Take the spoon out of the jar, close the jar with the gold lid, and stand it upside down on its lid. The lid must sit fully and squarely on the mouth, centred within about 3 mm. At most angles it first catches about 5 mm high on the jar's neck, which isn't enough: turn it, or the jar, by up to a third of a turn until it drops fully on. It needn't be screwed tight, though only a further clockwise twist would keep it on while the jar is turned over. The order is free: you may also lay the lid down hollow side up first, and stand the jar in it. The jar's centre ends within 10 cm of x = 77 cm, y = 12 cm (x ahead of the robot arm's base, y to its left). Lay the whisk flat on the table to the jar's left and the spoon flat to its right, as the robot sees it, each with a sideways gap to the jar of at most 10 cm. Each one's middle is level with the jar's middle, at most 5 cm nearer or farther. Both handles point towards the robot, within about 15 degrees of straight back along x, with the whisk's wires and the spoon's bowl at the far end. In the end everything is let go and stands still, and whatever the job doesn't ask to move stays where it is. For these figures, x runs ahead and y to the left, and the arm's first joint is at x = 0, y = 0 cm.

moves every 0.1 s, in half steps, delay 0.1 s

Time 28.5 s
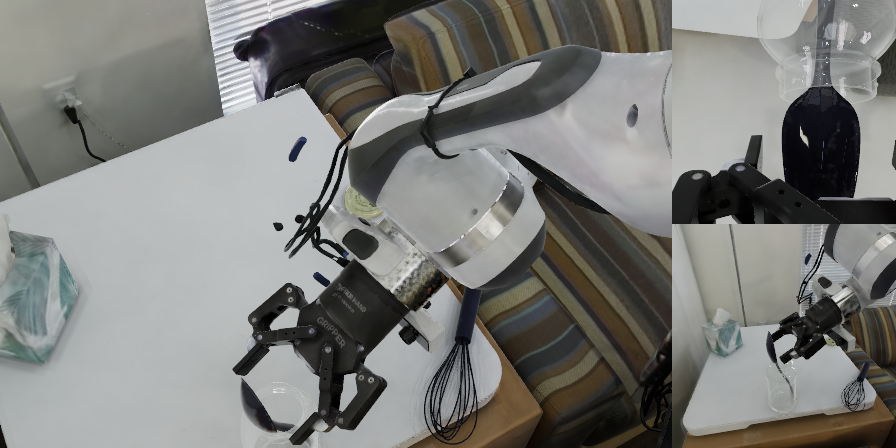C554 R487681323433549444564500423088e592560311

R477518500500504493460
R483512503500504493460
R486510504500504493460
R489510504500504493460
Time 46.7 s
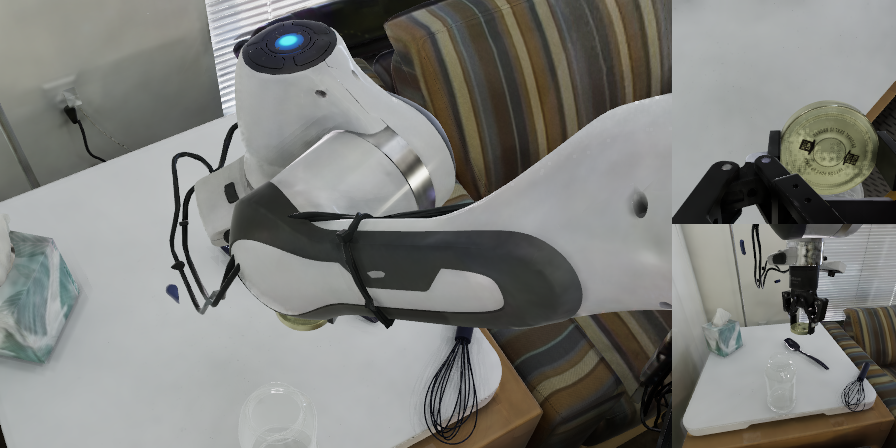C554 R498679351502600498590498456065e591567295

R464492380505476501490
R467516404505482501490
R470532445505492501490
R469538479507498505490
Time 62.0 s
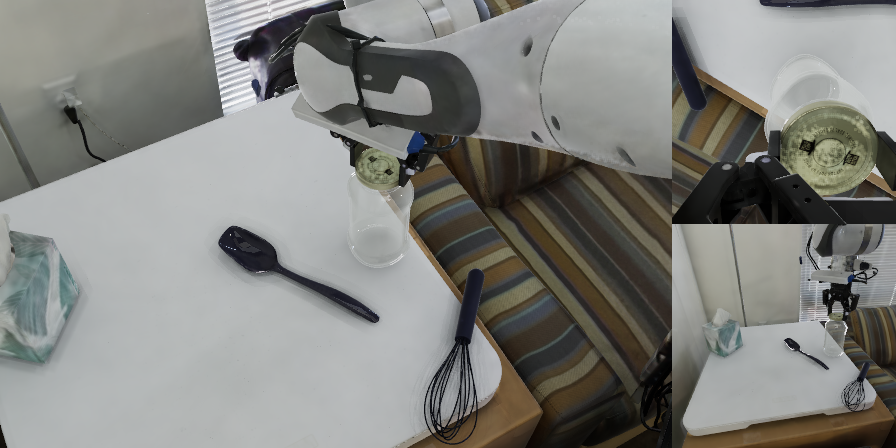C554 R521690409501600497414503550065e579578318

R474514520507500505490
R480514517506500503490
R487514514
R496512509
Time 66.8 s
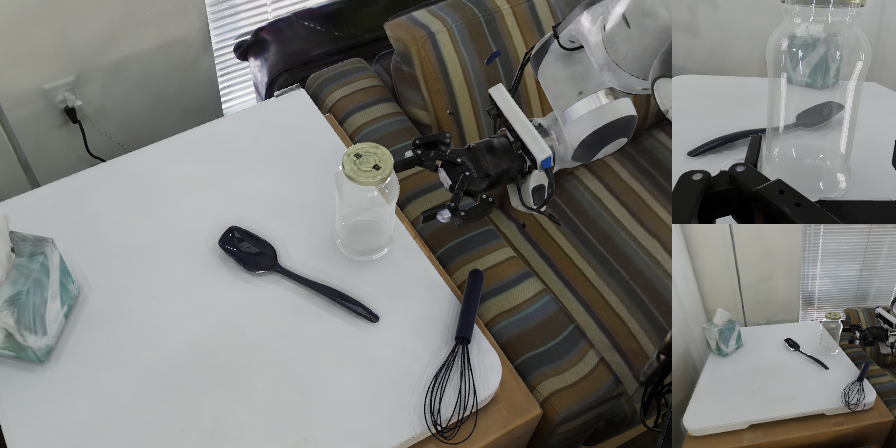C554 R528712418408499460460496592088e601611383

R515538498490500492500
R513536499491500493500
R510526501493500495500
R504516502
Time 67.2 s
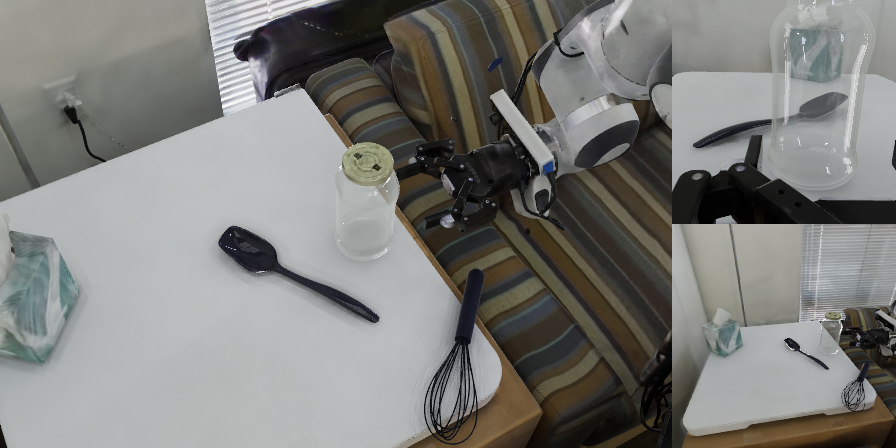C554 R530716417408500461461499592088e601613383

R499504503
R498496501
R498492501
R500494500
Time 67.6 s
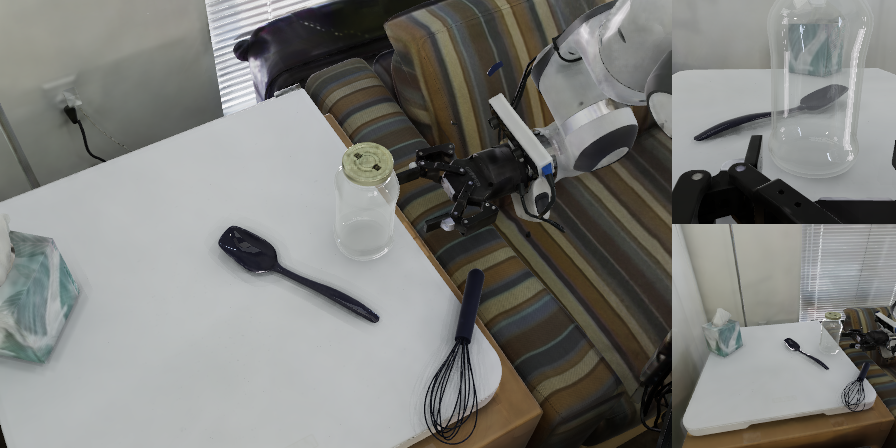C554 R530718417408500460460501592088e601615383

R501496497
R502496496
R502496496
R486496492
R471494487
R453494479
R441496474
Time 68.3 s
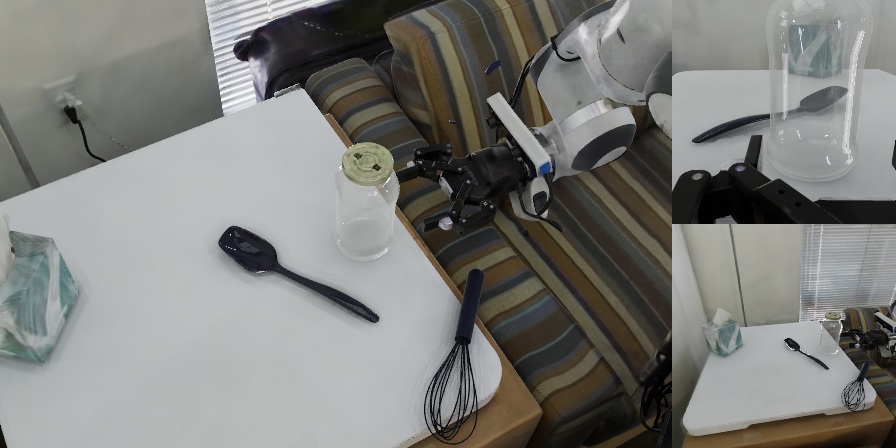C554 R529717417408499460460501592088e601615383

R435498473
R437502476
R454502485
R462502490
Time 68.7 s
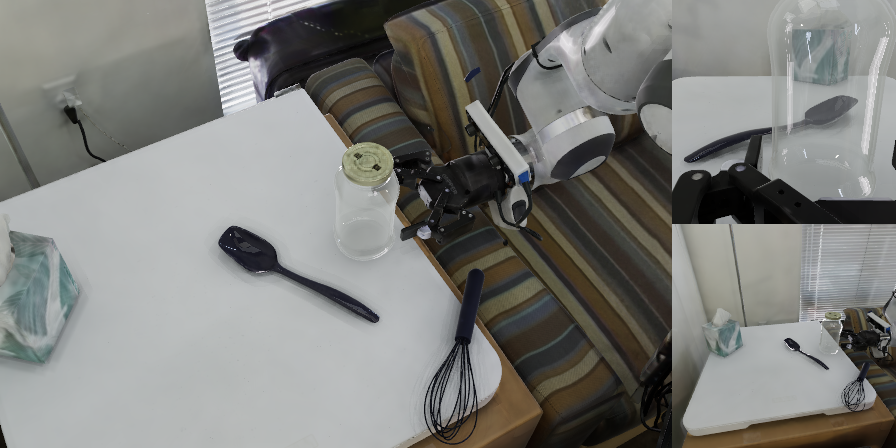C554 R521717412409498459459501591088e598615381

R466500494
R466500494
R468500493
R474500495
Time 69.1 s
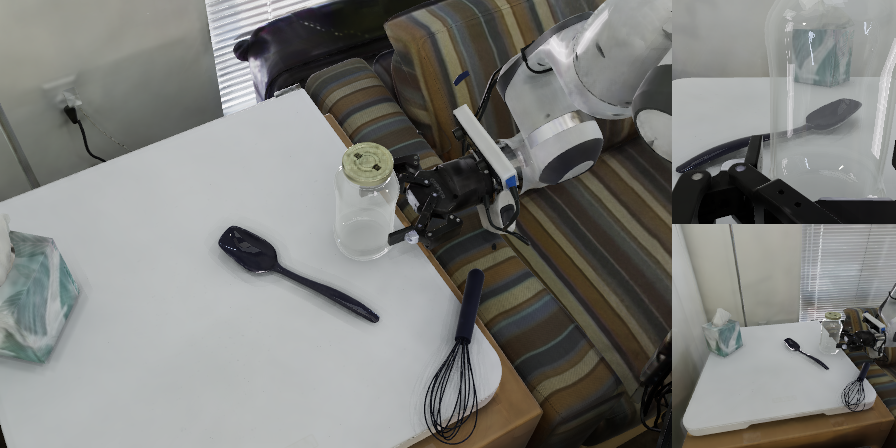C554 R517717411409498459459501591088e596616379

R475500494
R475500494
R475500494
R477500493
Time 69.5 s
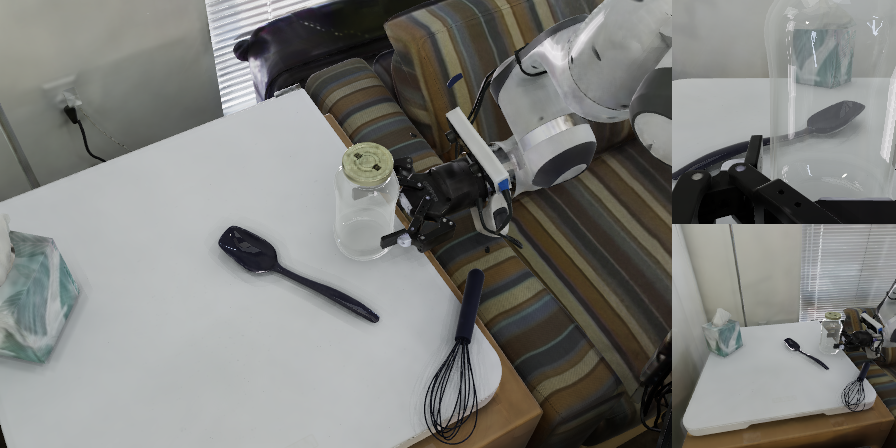C554 R514717410409498459459501591088e596616379

R481500495
R485500497
R487500498
R488500500
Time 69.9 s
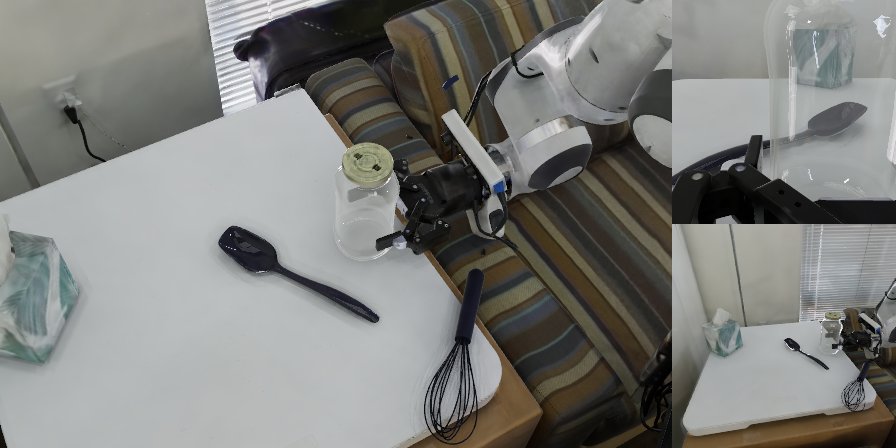C554 R513717409409498459459501591088e595615378

R490498499
R496498500
hold
hold
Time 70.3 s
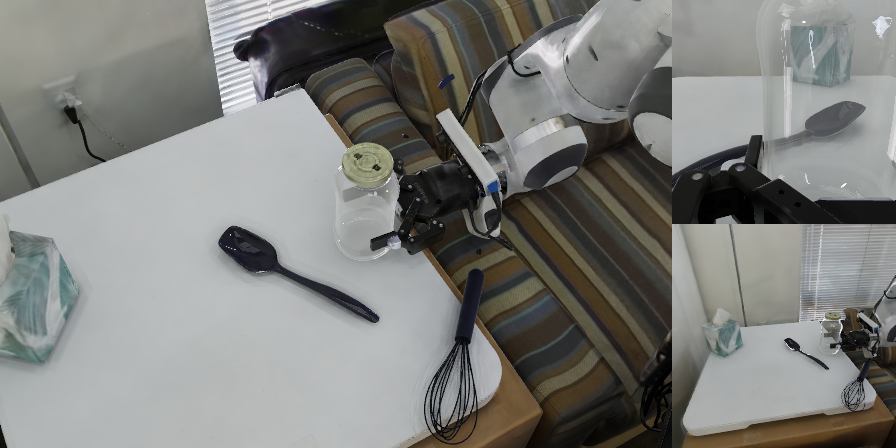C554 R511717409408499460460501592088e595615378

R505500497
R503500498
hold
hold
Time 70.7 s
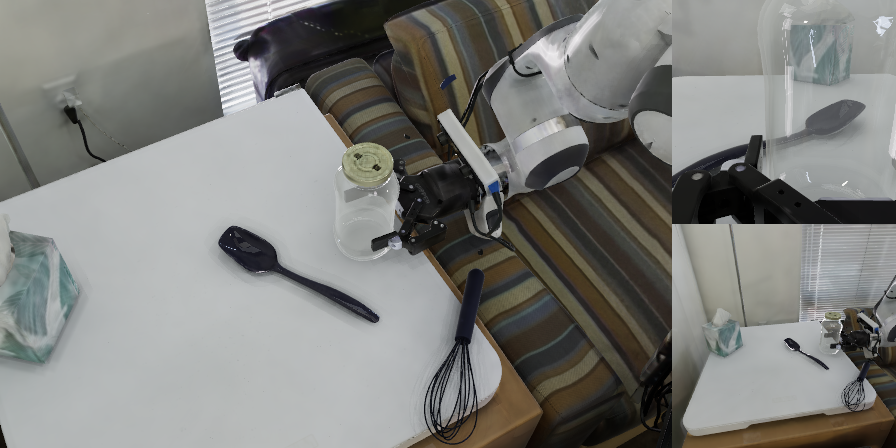C554 R511717409408500460460501592088e595614378

hold
hold
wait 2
R500500500500500500460
R500500500500500500460
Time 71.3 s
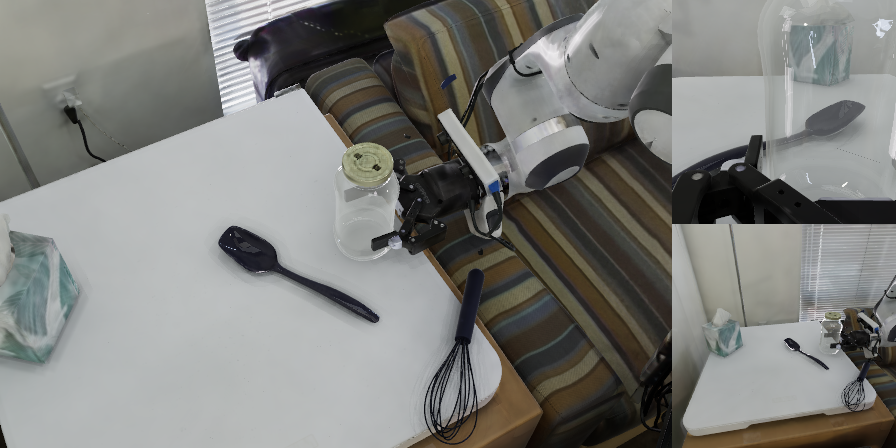C554 R511717409408500460460501592087e595614378

R500500500500500500460
R500500500500500500460
R500500500500500500460
R500500500500500500460
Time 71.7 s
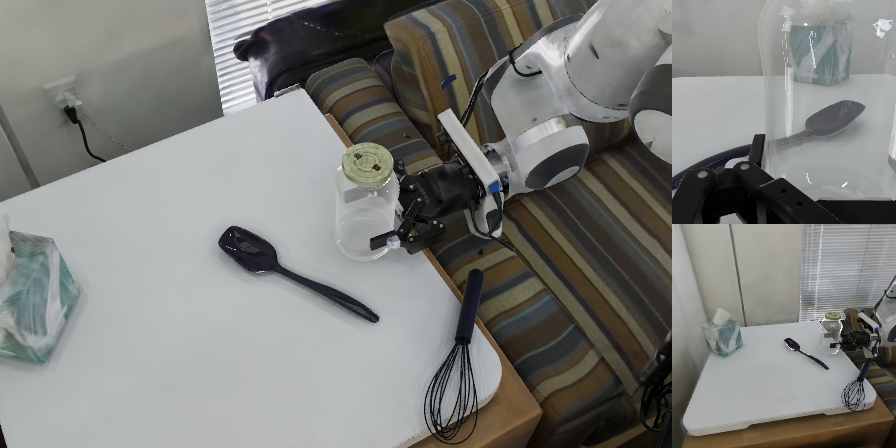C554 R511717409408500460460501592085e595614378

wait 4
R500472500
R500444500
R496414493519498509490
R488388488536496518490
R484388477561492529490
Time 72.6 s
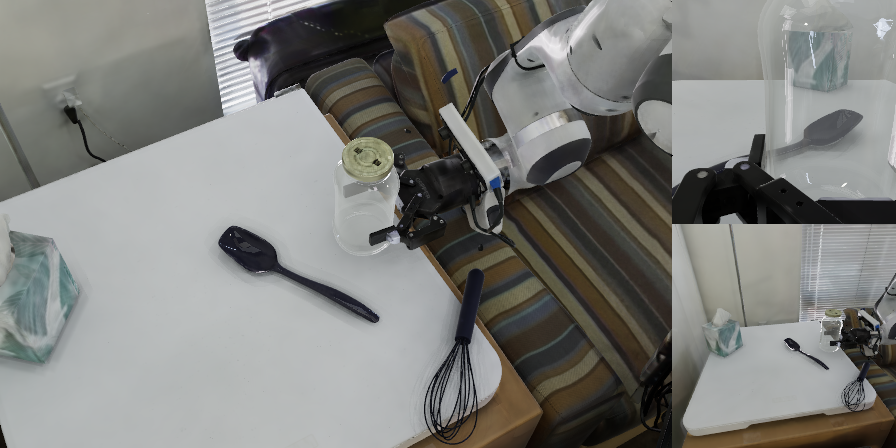C554 R511712409408500461461497592085e594610377

R481398467578490538490
R481412460588488543490
R482424457593488548490
R482432457595488551490
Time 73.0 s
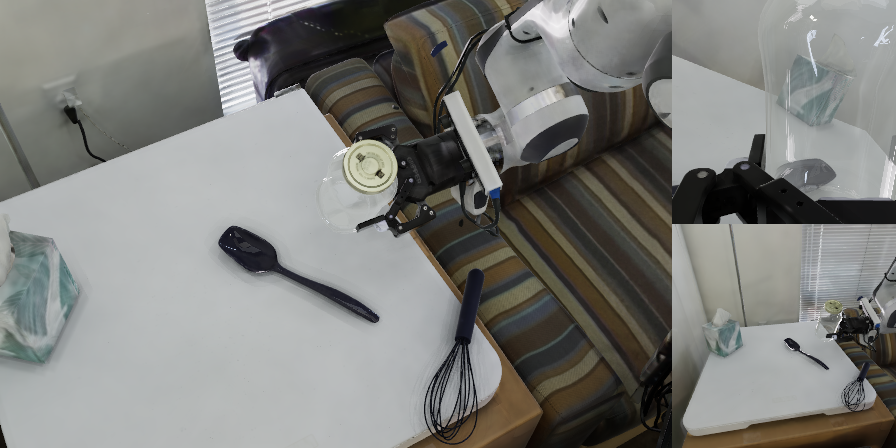C554 R506700405410500457462456581085e592600372

R478434459594486554490
R476436459593486557490
R471438459592486558490
R468442456591484560490
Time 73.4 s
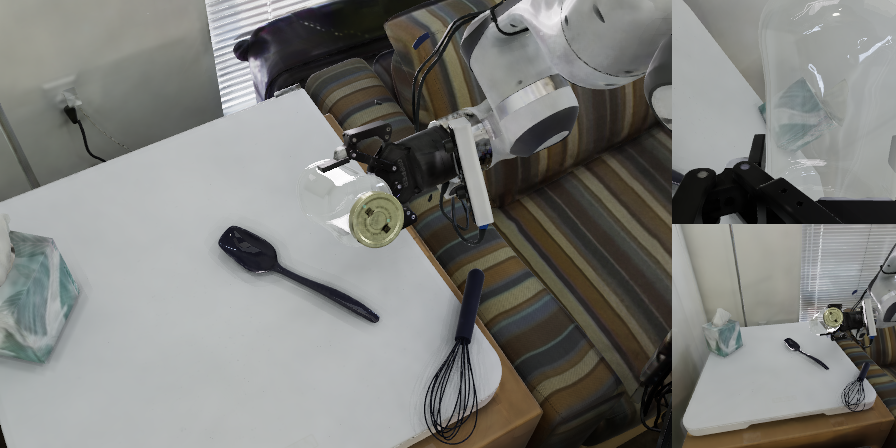C554 R502694399412501452473416546085e589595367

R464446454590484563490
R462452451588482564490
R459456450587480565490
R455462450588480567490
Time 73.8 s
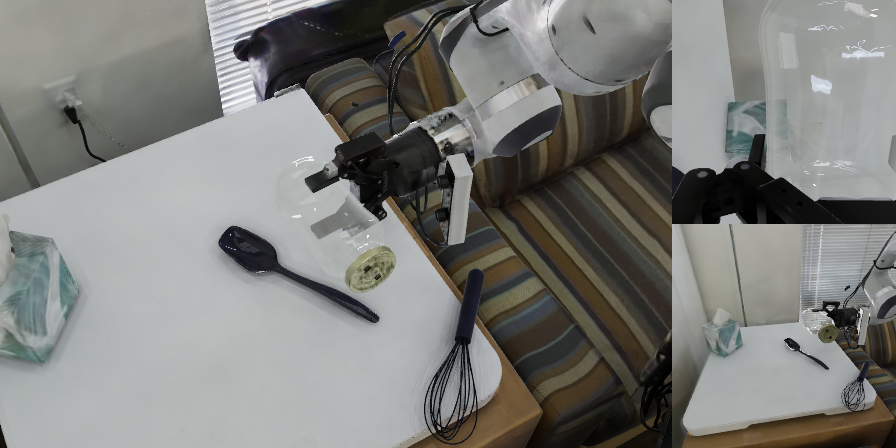C554 R496689391416501446498400501085e586593362

R451466452589480569490
R450472450587478570490
R449478449585478571490
R447486450585476573490
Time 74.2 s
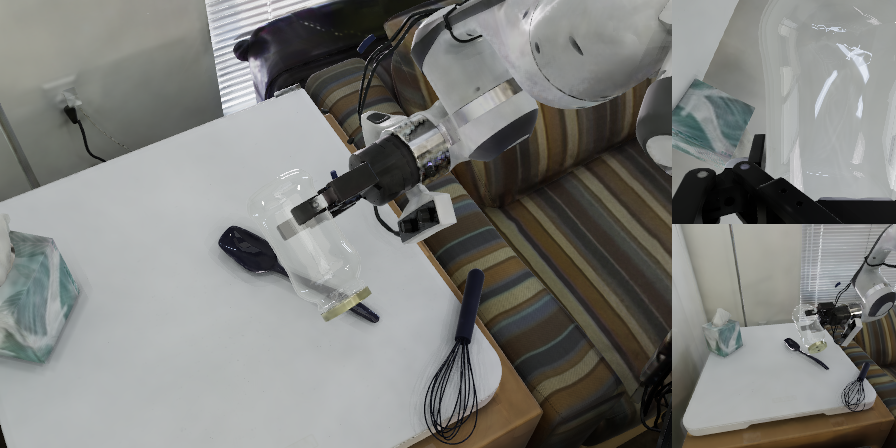C554 R489686383420502440529414458085e582593356

R446496448583476574490
R445504446581474575490
R444510445579472576490
R449522449574472570490
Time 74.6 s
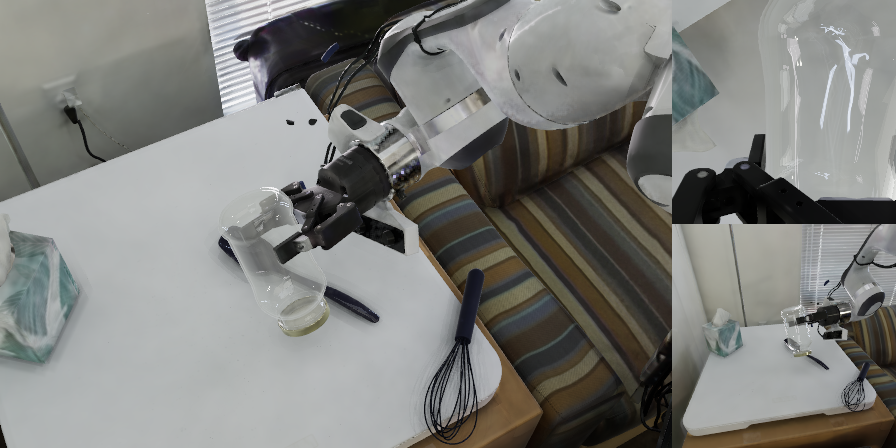C554 R481686374425504434557453432085e579596352

R454534453566474566490
R468550470544478548490
R481562483527484530490
R493560495514488520490
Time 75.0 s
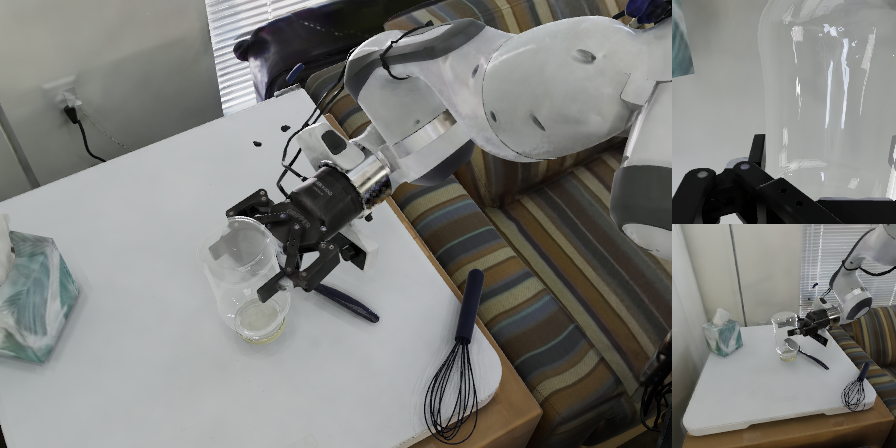C554 R475691367429506430570491429085e576603349

R496550500508490514490
R495528503504490511490
R492508502502490511490
R492496502502492511490
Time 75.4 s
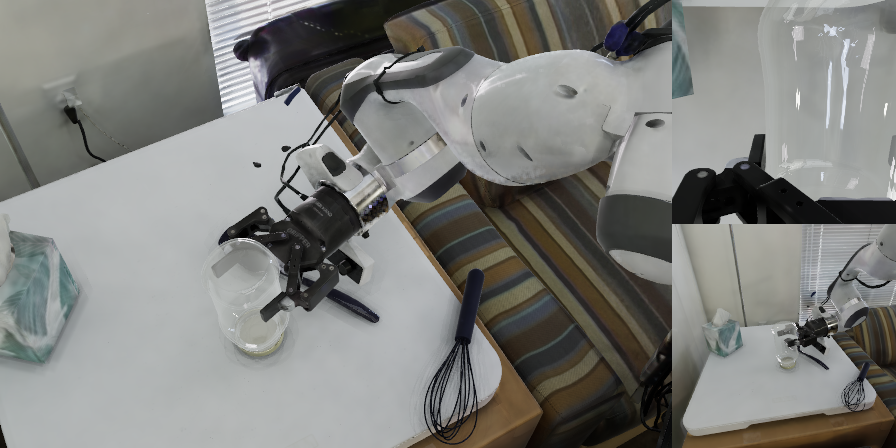C554 R475699367430507429571495430085e576610349

R493490500502492511490
R495490499501492509490
R496492498501492509490
R499492498501492509490
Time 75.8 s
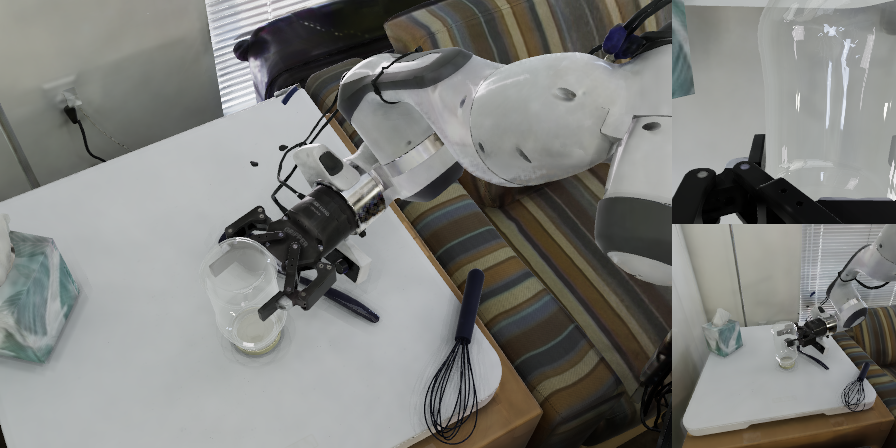C554 R475699367430506428571497430085e576611350

R501494497500494507490
R502496499499496505490
hold
hold
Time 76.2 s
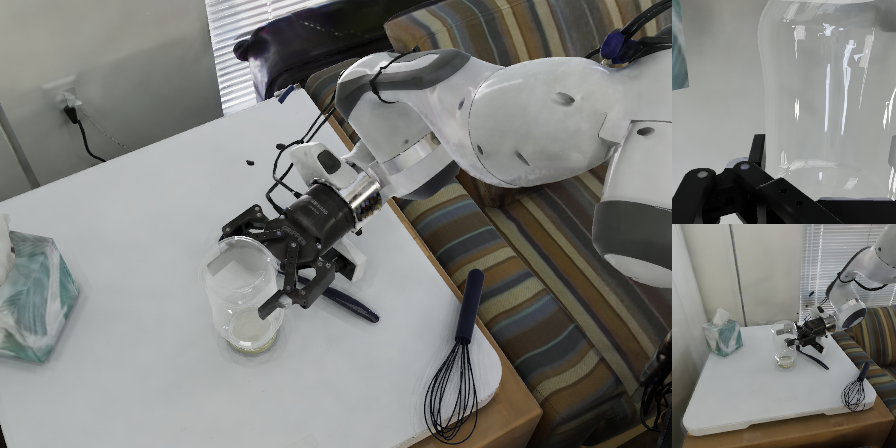C554 R475699367432504427573499432085e576613351

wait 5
R500504500
R502508499
R500512500
R500514500
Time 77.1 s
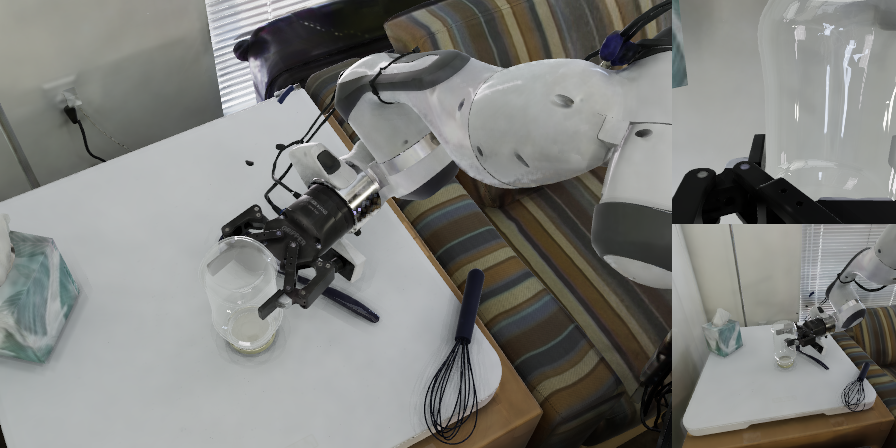C554 R475699367433503426574499432085e576614351

R499512498
R499510498
R497506499500500500514
R497506499
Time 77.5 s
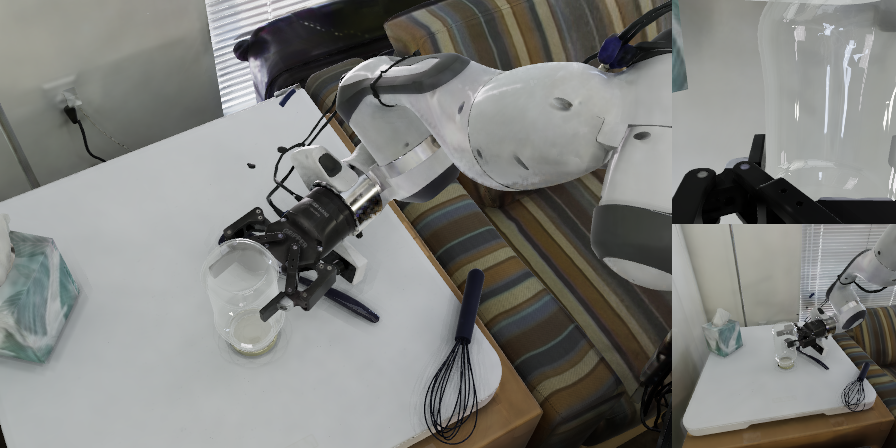C554 R475700367432503426574499432085e576615351

R497504499
R497506499
R502510499
R503512501
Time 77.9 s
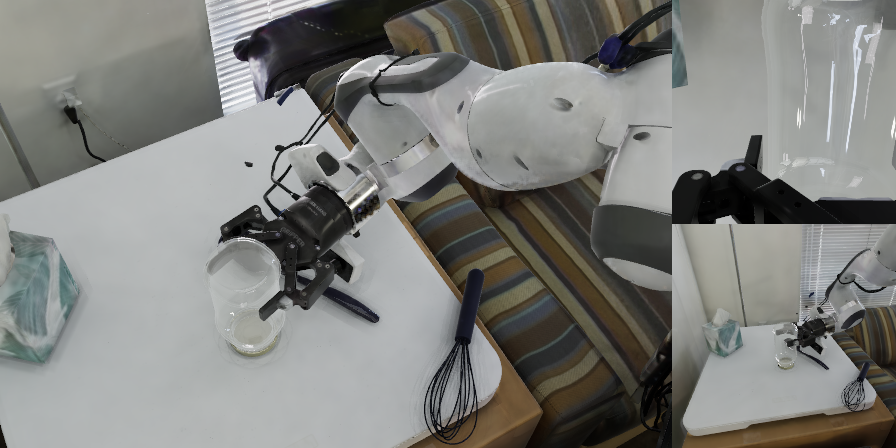C554 R474699367432503426574500432088e576615351

R503512501
R503510501
R500506500
hold
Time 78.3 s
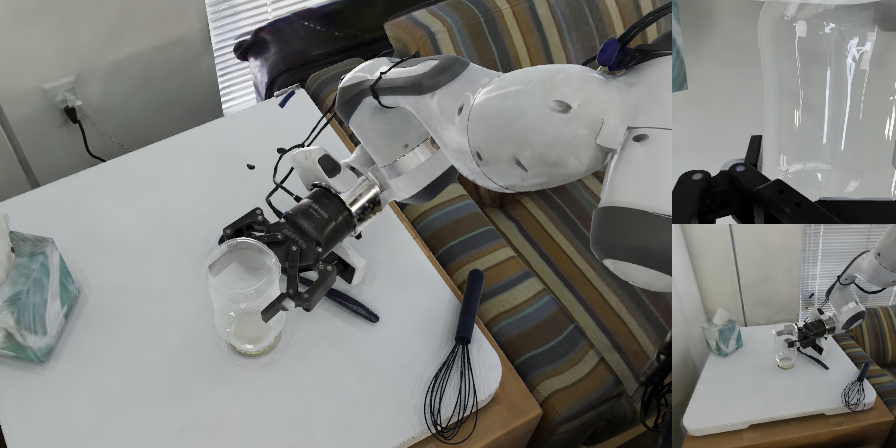C554 R475700367432503426574499432088e576615351

R508498502
R520496507
R533492518
R547488528
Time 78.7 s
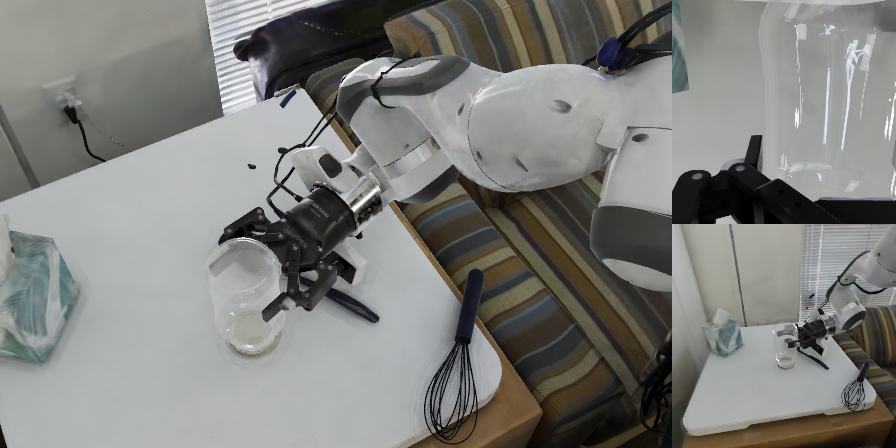C554 R475700368432503427573499432088e577615352

R559482537503498498500
R567476544504498495500
R571458551514498487500
R575442553523498480500
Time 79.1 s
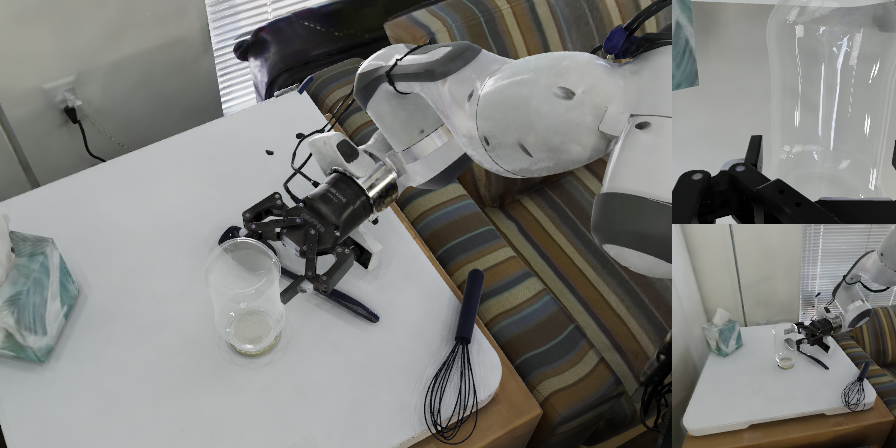C554 R481700375432504427573499432088e578614354

R566432545530498473500
R556428532533500469500
R540436516534502464500
R532450507535504461500
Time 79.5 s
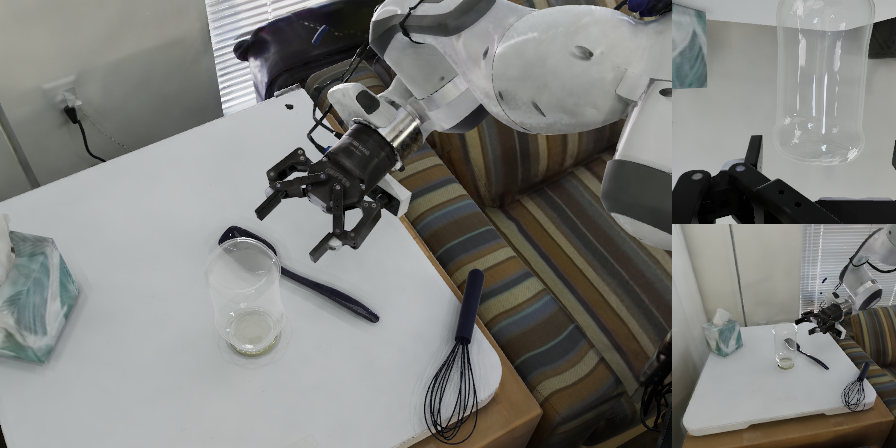C554 R489693385435521427575501433088e578604353

R528458504535504461500
R529462506533506462500
R532464511533506462500
R535462517534508464500e503430417
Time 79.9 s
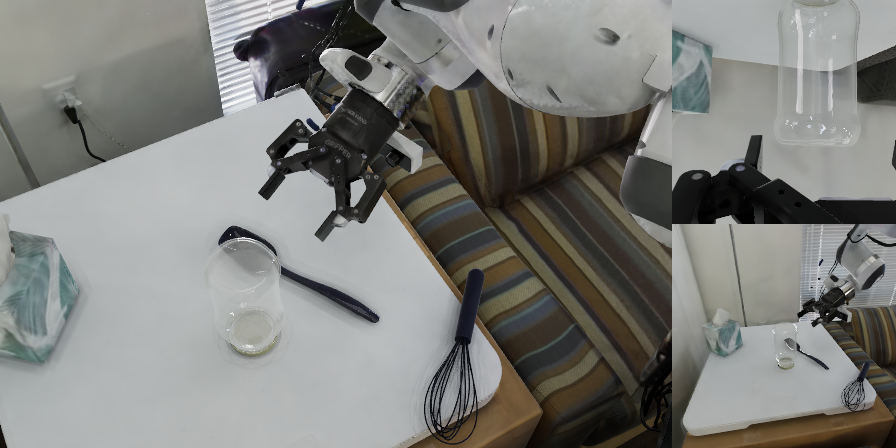C554 R491688387441545433575501434088e577593343

R533460518534508464500e505436418
R532458519534508464500
R529464513528506469500
R525466511524506474500
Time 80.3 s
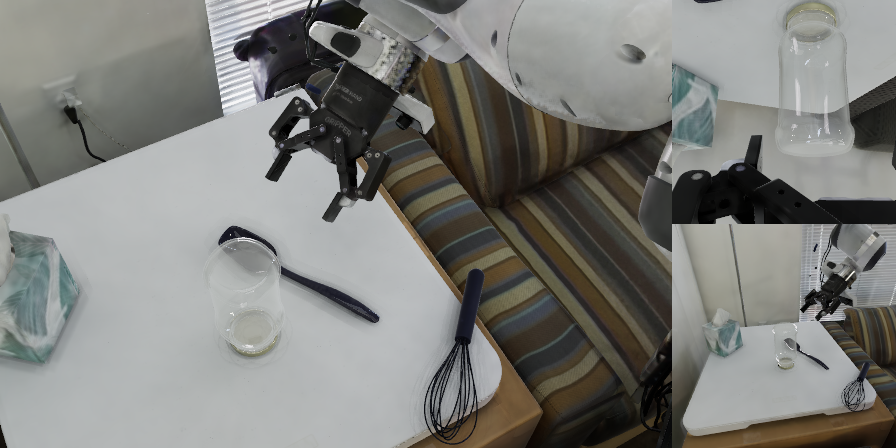C554 R494684391451566443575500434088e576587334

R523476507514506485500
R521482504508508490500
R517484502504508495500
R516484500502506496500
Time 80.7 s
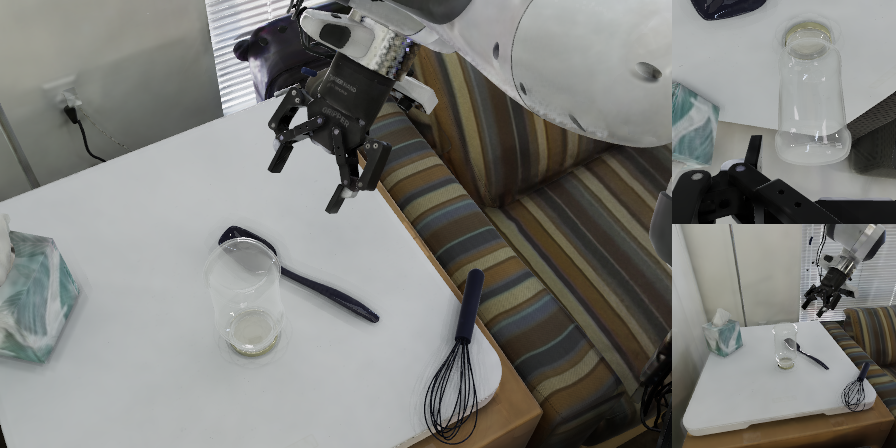C554 R495682392456574449575500434088e576585329

R512482497501506497500
R510480497501506497500
R509480495
R506484494
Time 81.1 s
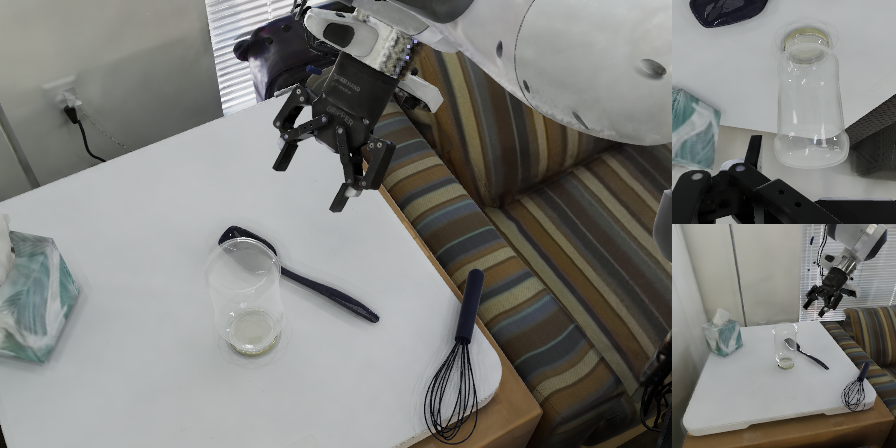C554 R496682392456575450574499433088e577584329

R502490496
hold
hold
R499504503
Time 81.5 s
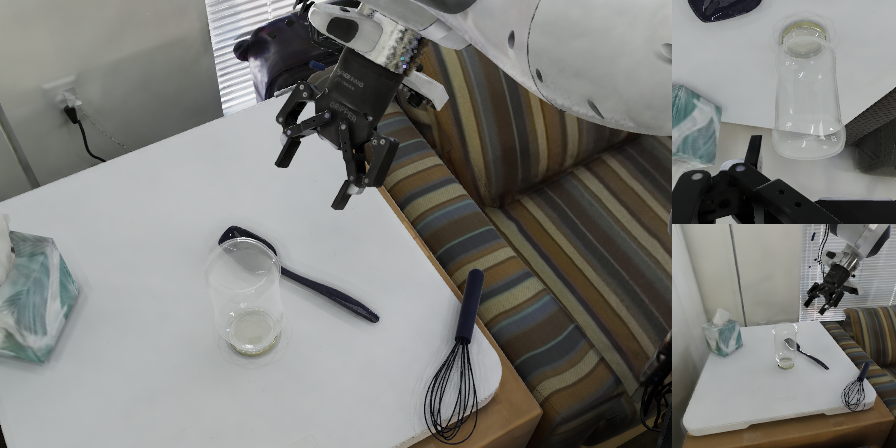C554 R497680391455574451573499432088e578581327

R499504503
R497504502
R497504502
R497504502
R497504502
R497504502
R497504502
R497504502
R498504504
R498502504
R498502504
R498502504
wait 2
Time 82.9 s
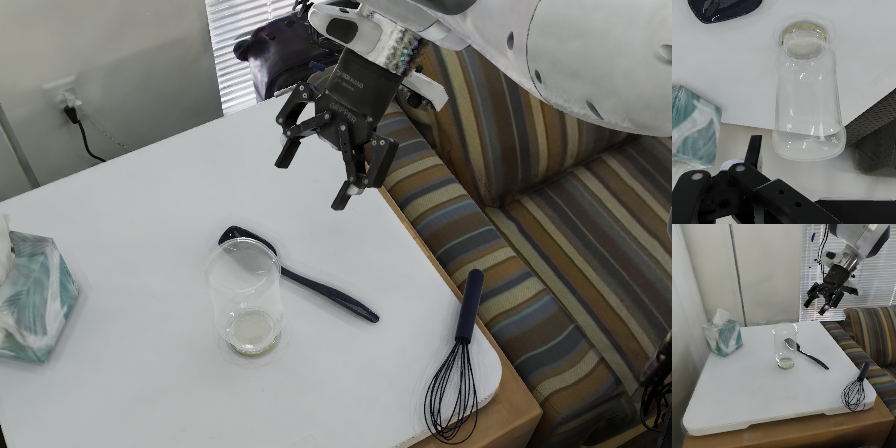C554 R497680392455575451573499432088e578581327

hold
hold
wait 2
R519510489510492494500
R540520481521486488500
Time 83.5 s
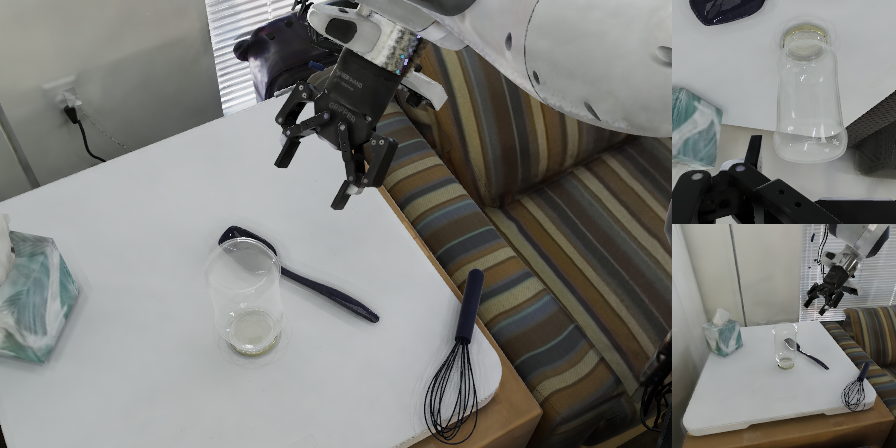C554 R497681392456575451573499432088e578582327

R578540466536474479500
R608554455549464473500
R635562449556462472500
R650564447556462472500
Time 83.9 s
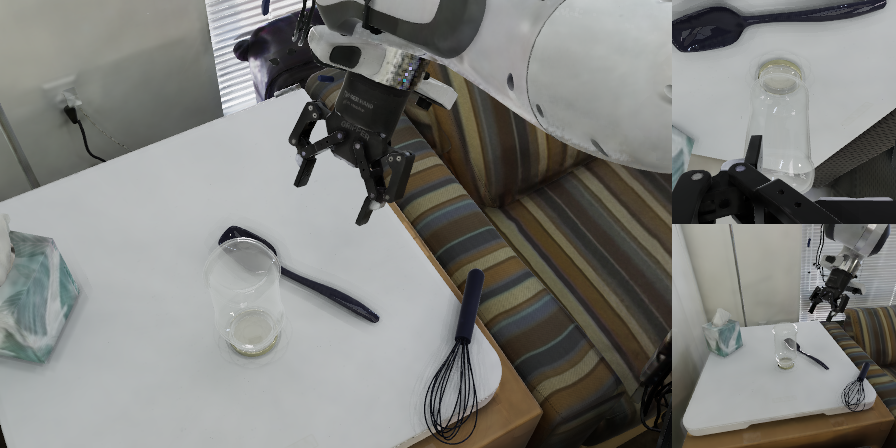C554 R506687388469586459581500441088e578581318

R662556449554462473491
R670548454554462473491
R669540457552462474479e558488350
R663534458550464475486e567490354
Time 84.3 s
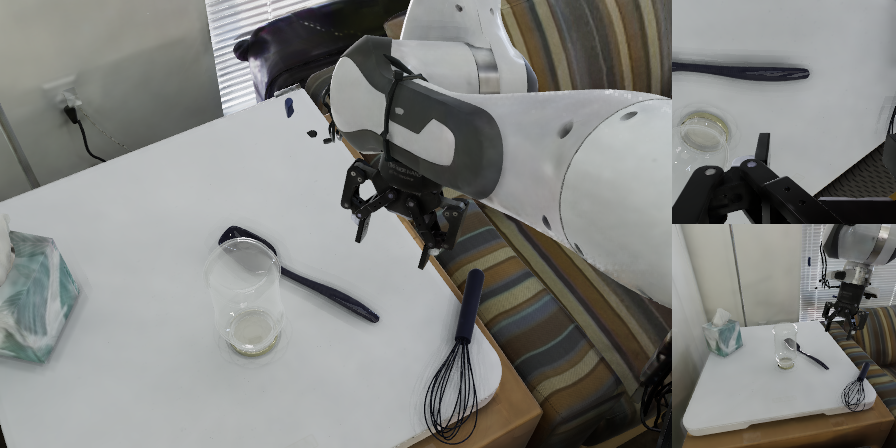C554 R526697380489597479590501457078e581581297

R636544462538472482485
R610556470526478489500
R578556487516486495500
R553552499510494501500
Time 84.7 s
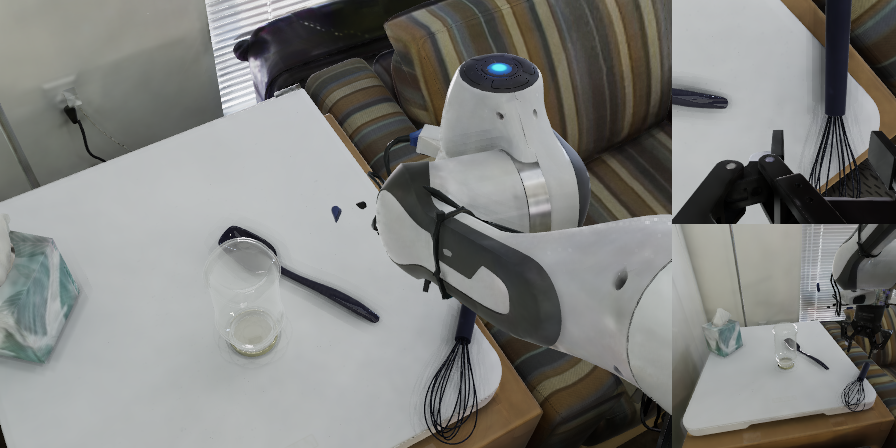C554 R544706372502600497595497470062e587583281

R528528509505498504500e498498504
R514506513504498507500e501488509
R503492510501498509500
R498486508499498510500
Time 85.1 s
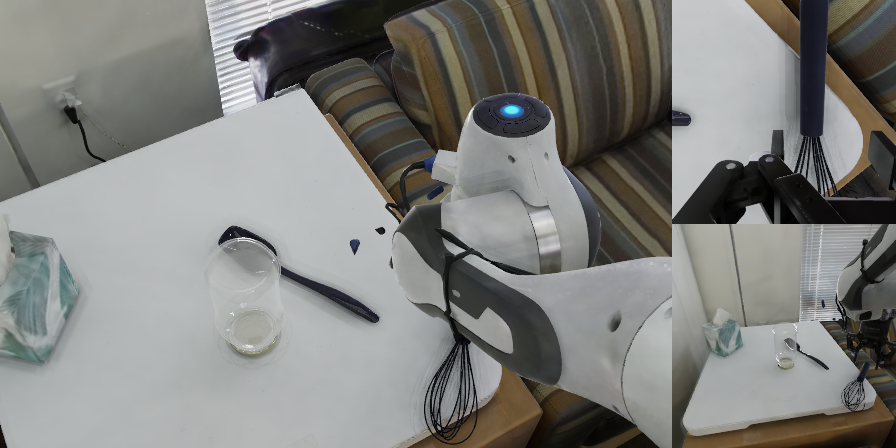C554 R549713372505600501596495471062e587586279

R499486505499500510500
R498486504498500508500
R500488500498500508500
R501488497499500505500
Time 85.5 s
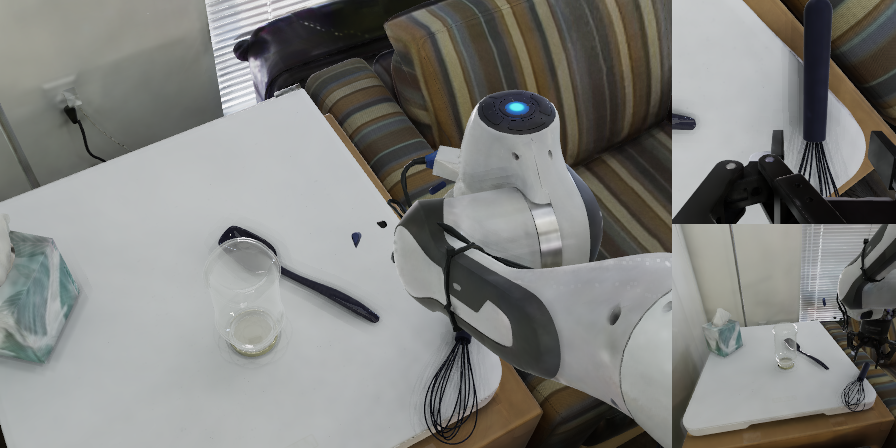C554 R549713373503600501596497472062e587585279

R500490496
R500492496
R500496496
hold
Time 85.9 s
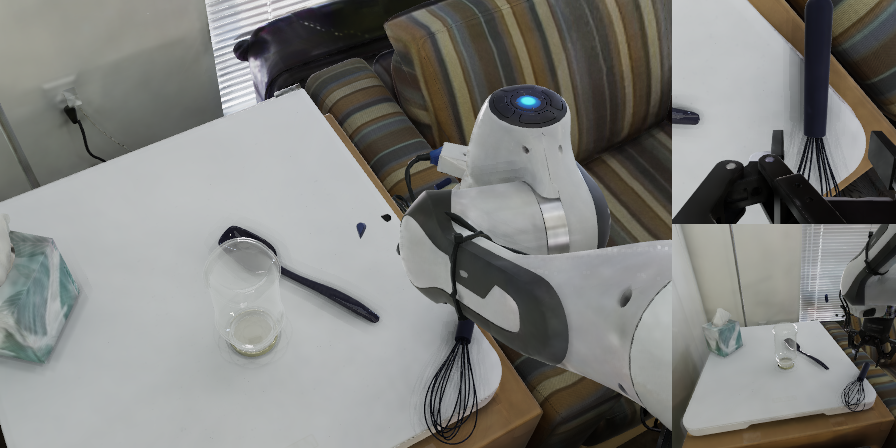C554 R549711373501600500596499472062e587583280

hold
hold
hold
R501528502
R500556504502496499500
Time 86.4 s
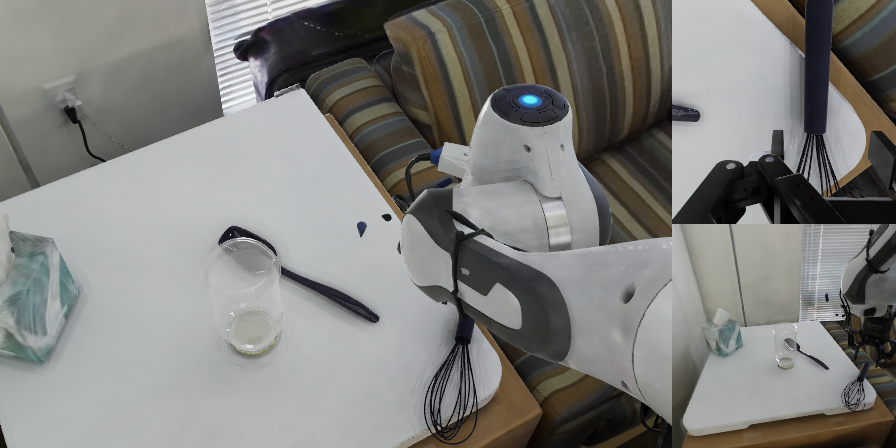C554 R549711372500600500596500472062e587583280

R500582507
R498598517
R495590524
R494576525
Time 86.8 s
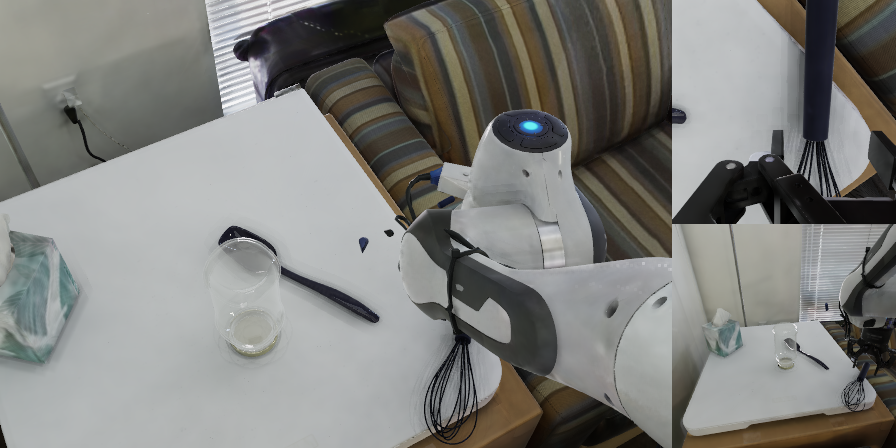C554 R550719371499600499596500473062e585586281

R493560523e470552520
R492552518e476542519
R494540513501500497460
R495530512499500498460
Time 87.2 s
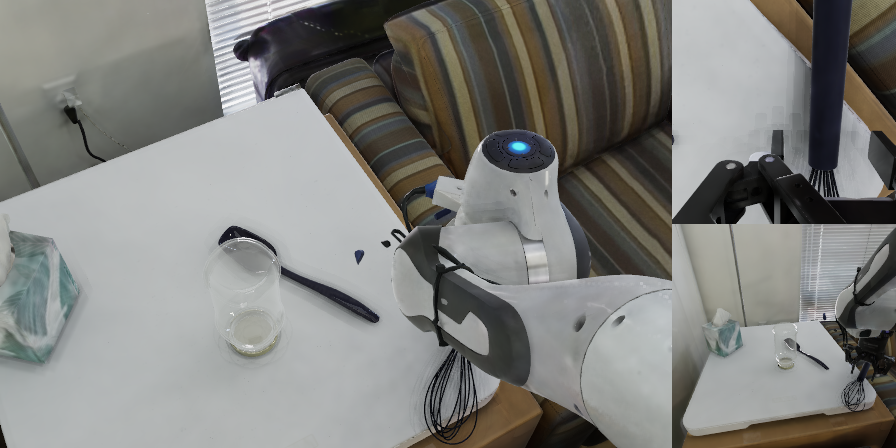C554 R549726372500600500596500473061e582591283

R495524512499500498460
R498522513501500497460
R499522510501500497462
R501522509501500497472
